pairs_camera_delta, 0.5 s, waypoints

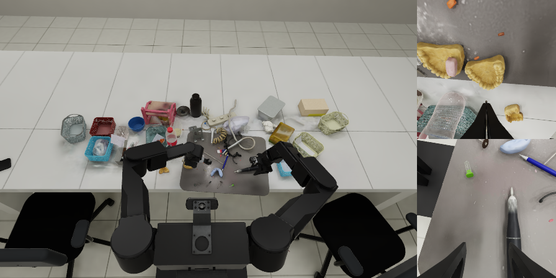R 249 169 1266, -52 56 64, -19 -81 56, 45. L -112 124 1300, -33 32 89, -20 89 -40, 1. Camera 1212, 3 -57 -82

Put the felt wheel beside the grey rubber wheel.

R: position x=+0 y=+0 z=+0 rotation rx=-0.4 ry=+0.1 rz=+0.7 grip=+1 | L: position x=+9 y=+69 z=-23 rotation rx=-7.6 ry=+1.7 rz=+2.7 grip=-1
